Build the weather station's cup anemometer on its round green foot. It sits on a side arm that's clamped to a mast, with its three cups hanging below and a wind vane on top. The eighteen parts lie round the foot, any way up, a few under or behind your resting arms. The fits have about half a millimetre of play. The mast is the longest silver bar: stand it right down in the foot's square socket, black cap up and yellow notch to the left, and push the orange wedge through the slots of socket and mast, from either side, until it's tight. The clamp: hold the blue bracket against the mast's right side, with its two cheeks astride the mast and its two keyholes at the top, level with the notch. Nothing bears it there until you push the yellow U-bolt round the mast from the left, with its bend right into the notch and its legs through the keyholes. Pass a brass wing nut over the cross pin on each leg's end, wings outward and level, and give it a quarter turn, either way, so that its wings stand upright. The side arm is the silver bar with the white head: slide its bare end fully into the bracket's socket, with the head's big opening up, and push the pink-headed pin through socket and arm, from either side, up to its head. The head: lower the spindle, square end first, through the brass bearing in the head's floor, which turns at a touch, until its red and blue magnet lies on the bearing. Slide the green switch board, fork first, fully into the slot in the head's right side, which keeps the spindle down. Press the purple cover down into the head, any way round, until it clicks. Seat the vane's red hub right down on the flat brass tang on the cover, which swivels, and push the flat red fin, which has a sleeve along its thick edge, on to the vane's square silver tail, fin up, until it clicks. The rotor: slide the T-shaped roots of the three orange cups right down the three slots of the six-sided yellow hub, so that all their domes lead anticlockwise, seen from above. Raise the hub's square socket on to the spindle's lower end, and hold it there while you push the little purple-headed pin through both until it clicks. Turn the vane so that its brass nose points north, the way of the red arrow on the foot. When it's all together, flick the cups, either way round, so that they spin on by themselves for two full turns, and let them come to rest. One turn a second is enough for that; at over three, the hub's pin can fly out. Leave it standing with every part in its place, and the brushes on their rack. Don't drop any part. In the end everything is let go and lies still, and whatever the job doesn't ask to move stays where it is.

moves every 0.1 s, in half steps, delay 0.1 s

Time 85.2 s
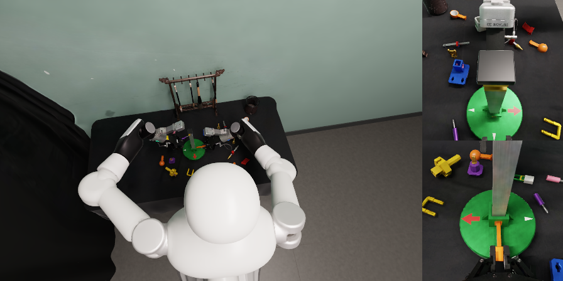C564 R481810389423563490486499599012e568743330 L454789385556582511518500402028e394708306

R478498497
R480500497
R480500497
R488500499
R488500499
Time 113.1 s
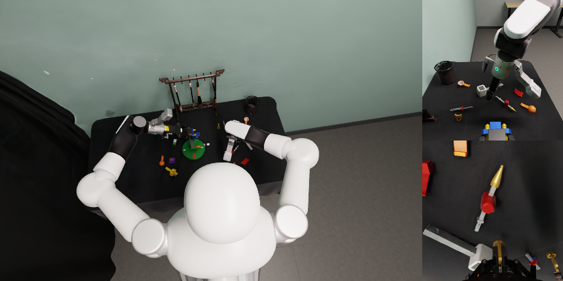C564 R528806399506597524405498531004e583712337 L468759388586549511513499401036e393707305

R451408491507490547496
R453416489504490552496
R447420486504488554496
R451428487504490552496
R449434484504490552496
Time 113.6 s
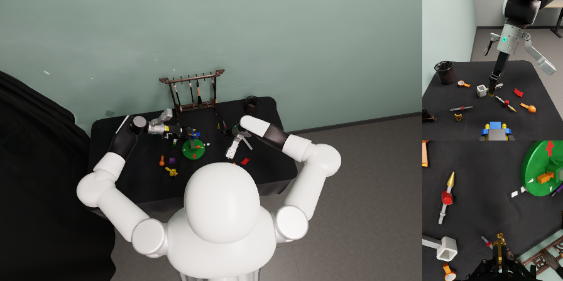C564 R514784396463589527412457520004e599708330 L468759388586549511513499401036e393707305

R449442484504490552496
R451446485504490552496
R451454483504488552496
R451460483504488552496
R453466485502490552496
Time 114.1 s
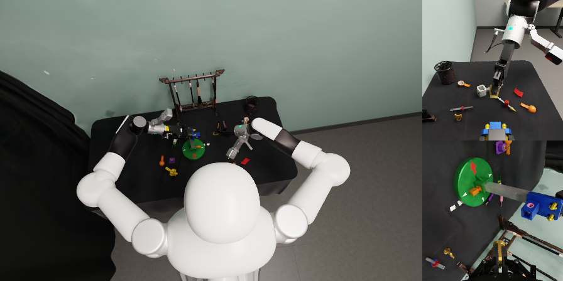C564 R499769392423558524442419509004e607713324 L468759388586549511513499401036e393707305

R453470485502490552496
R451478485503488550496
R447482482503488550496
R453490485501490544496
R459500485501490538496
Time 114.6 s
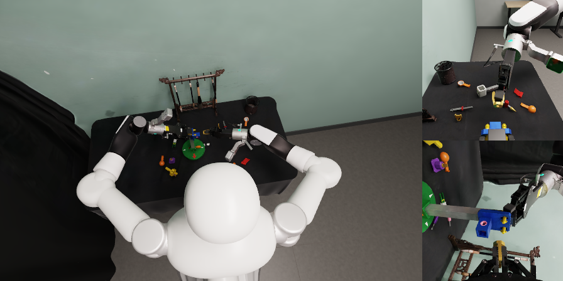C564 R486760388403515516485401501004e604724324 L468759388586549511513499401036e393707305

R467502490501494522496
R468506492499498510496
R482498499
R494500498
hold
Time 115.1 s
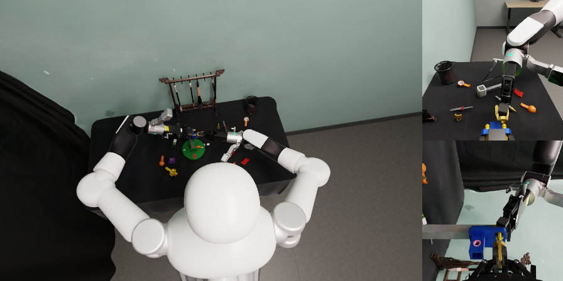C564 R479761386401501513499400500004e598730326 L468759388586549511513499401036e393707305

hold
hold
R498498498500498502496
R494498496500496502496
R496500498
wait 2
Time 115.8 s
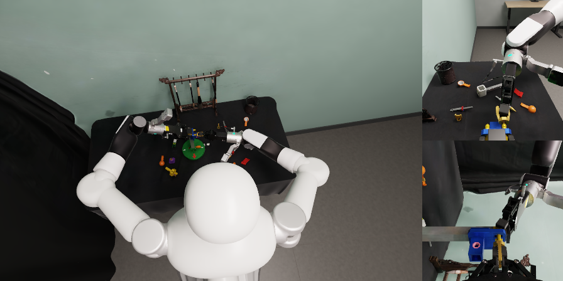C564 R479760386401500511500400500004e597731326 L468759388586549511513499401036e393707305

hold
R496500500
R492500499
R490500499
R490500499
R490500499
R490500499500500502496
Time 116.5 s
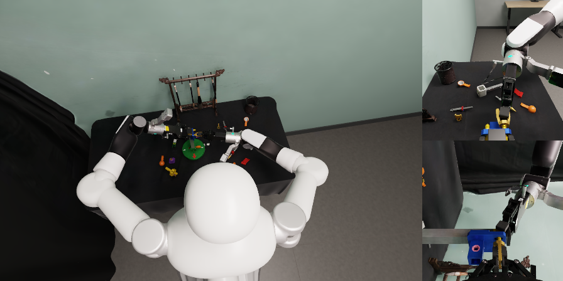C564 R477760385401500511500400500004e596731327 L468759388586549511513499401036e393707305

R492500499
hold
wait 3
R498500500
R494500500
R492500499
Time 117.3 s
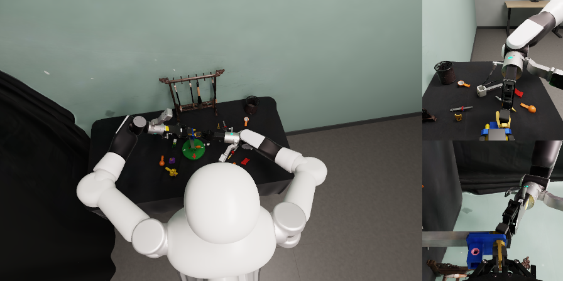C564 R476760385401499511501400500004e595731327 L468759388586549511513499401036e393707305

R492500499
hold
hold
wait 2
R500500500494500500496
R498500500488500499496
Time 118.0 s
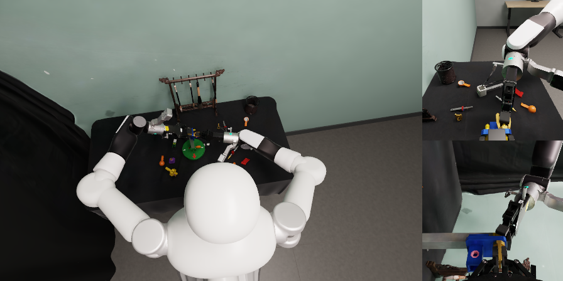C564 R474760385401499511501400501004e594731328 L468759388586549511513499401036e393707305

R498500500478500497496
R500500498470500494496
R500498498466498494496
R500498498466498494496
R500498498466500494496
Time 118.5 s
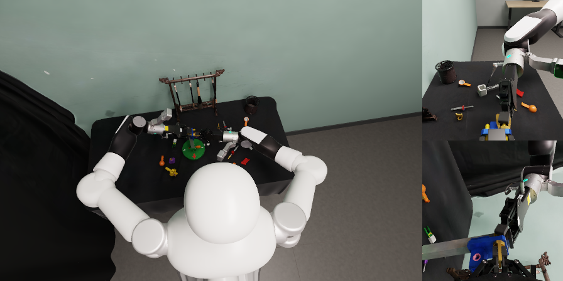C564 R474760386401505511498403526004e595730328 L468759388586549512514500401036e393707305

R500498498464500496496
R500498498464498496496
R500498498466498496496
R500498500466500494496
R500498500464500494496
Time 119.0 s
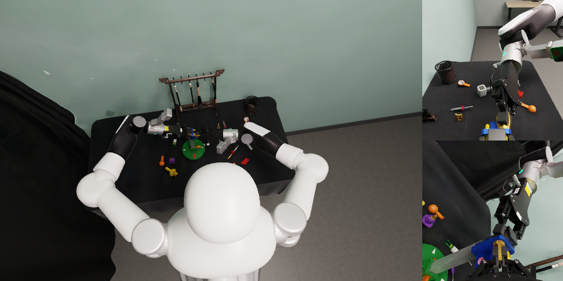C564 R474760385401513507494418557004e595727329 L468759388586549511513499401036e393707305

R498498500466498494496
R498500502466498496496
R498500502464500496496
R498500500464500494496
R498500500466500494496
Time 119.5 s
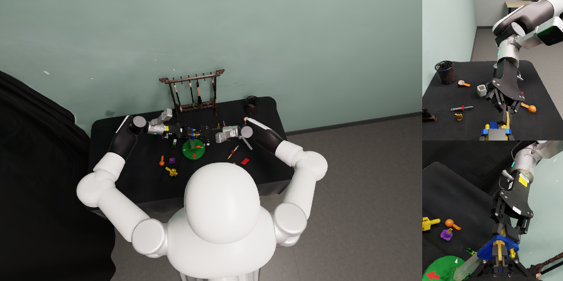C564 R474760385402519501490442581004e593725331 L468759388586549511513499401036e393707305

R498498500466500496496e490508503
R498498500464500496496e488510503
R498500502462500495496
R498500502464498496496
R498500502466500496496
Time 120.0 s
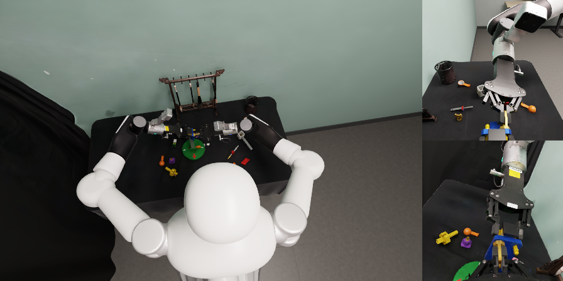C564 R474760385403523494487472595004e590725332 L468759388586549511513499401036e393707305

R498500502468500496496
R498500500470500496496
R498500502478500497496
R498500502484500497496
R498500500492500497496
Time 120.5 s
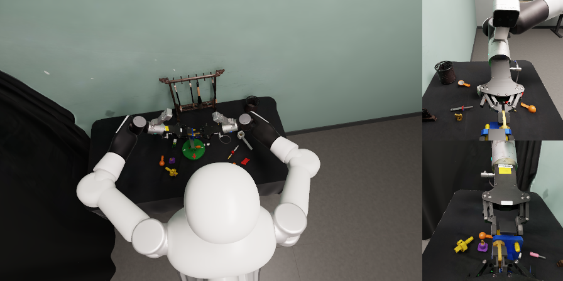C564 R474760385404524488487498599004e587725333 L468759388586549511513499401036e393707305

hold
hold
hold
R498500500502500500514
R498500500500500500510
R500500500500500500507
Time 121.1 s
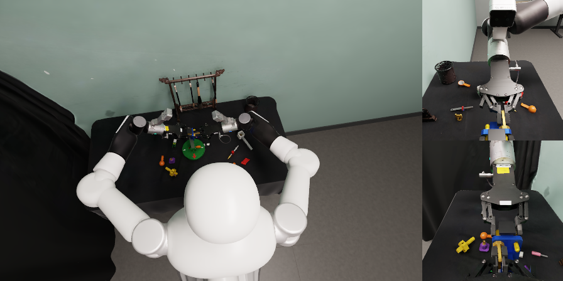C564 R474760386404524487487500599010e587725334 L468759388586549511513499401036e393707305

L496502502
L496502502
L496502502
R518496501
R534492504
R549494513504496496500
R555498518509494493500
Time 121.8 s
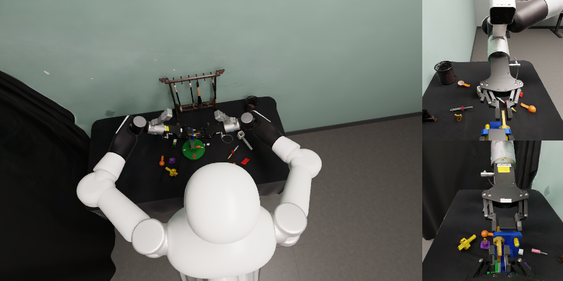C564 R478759385404525486485500599014e588724333 L468759388586549511513499401036e393707305

R544518531523488480500
R530534534536478470500
R516534535540474469500
R514536535540474469500
R516538535540476467500
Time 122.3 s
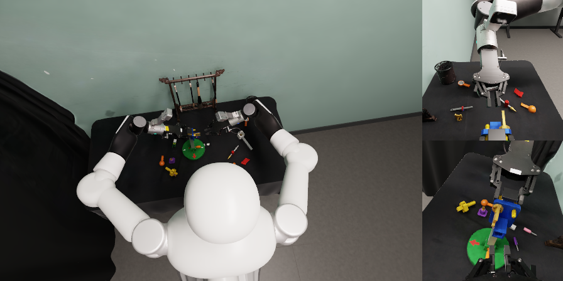C564 R488767392415549480466479592014e581718337 L468759388586549511513499401036e393707305

R516536535540476467500
R518536533538474469500
R516538533538474469500
R516538533540474467500
R516536533540474467500
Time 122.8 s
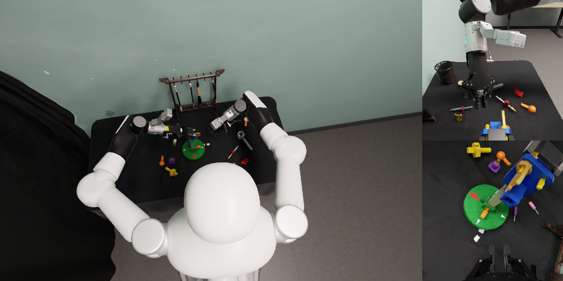C564 R493778401439578486438464570014e569712340 L468759388586549511513499401036e393707305

R518536533538474469500
R518538531538474469500
R516538531540474467500e480470501
R514538527538472467500e482470501
R520538529538472465500
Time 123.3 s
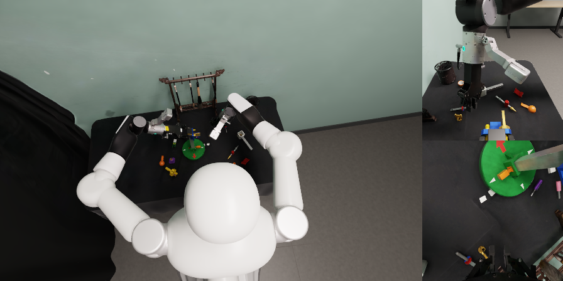C564 R499788410466594507414466539014e563706341 L468759388586549511513499401036e393707305

R518538529538474467500
R516538527538474469500
R516538527538472467500
R514538525536474468500
R510536523534474470500e492520499
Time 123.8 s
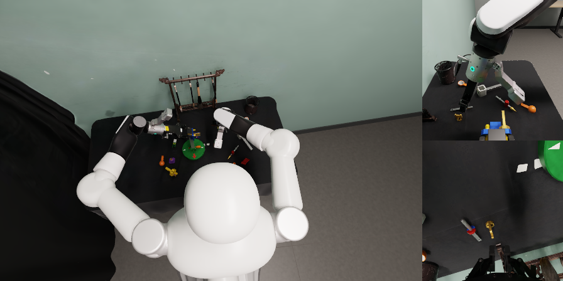C564 R505797419491593537401487508014e559703341 L468759388586549511513499401036e393707305

R509528513523482480500e502526500
R502524500511492491500
R502510502504496496500
R500504500
hold
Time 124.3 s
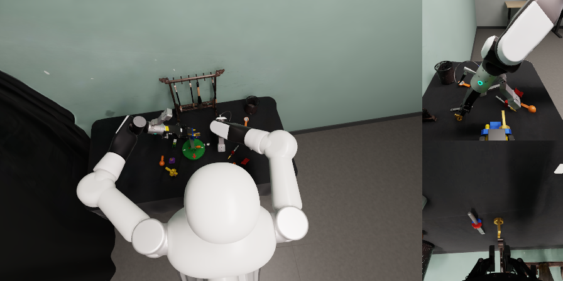C564 R507802422498587550400500495014e558706341 L468759388586549511513499401036e393707305

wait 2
R497522510
R497536518
R499536512
R499528512e488540495
R499524512e490540495
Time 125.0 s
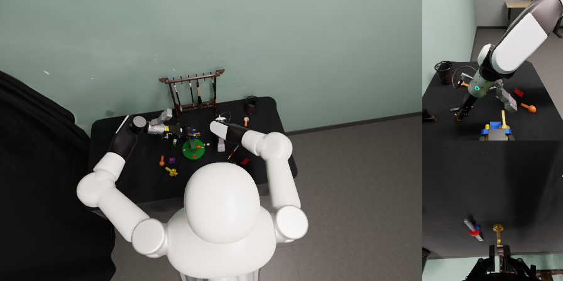C564 R506807425498586550400500495014e555711340 L468759388586549511513499401036e393707305

R495526508
R494518506
R496514506
R499514508
R499514508
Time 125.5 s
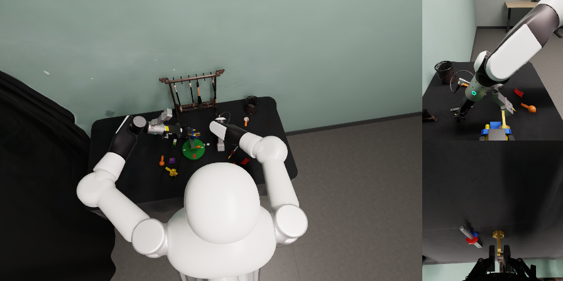C564 R506812427497587550400500495014e552717339 L468759388586549511513499401036e393707305

R500514506
R500510504
R500506502500500498486
R500502502500500498486e500512498
R498502500500500500494e504510498
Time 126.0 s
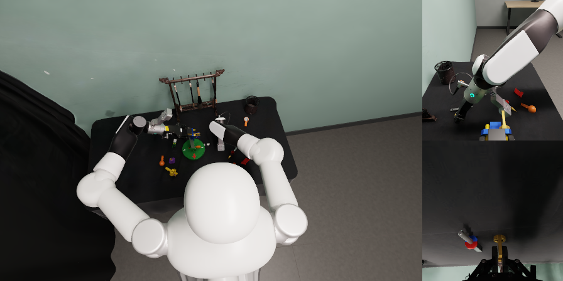C564 R506814429498586550400501494005e549720338 L468759388586549511513499401036e393707305

hold
hold
hold
hold
hold
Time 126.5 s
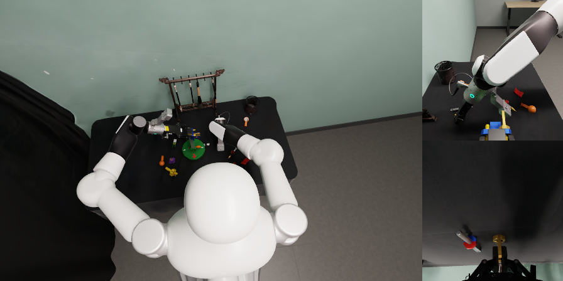C564 R506814429498586550400500495004e550720338 L468759388586549511513499401036e393707305

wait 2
R500476494
R501452490
R493418485501500510496
R488400477501500520496
R480394471499498540496
R472396468498498556496
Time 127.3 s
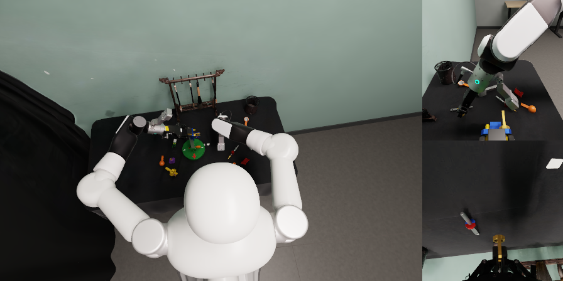C564 R504800423488587549401490494004e564711340 L468759388586549511513499401036e393707305

R476406466496500560496
R472412464496498558496e606504473
R471422462496498558496e592520468
R471430462494498560496
R473440460494498560496
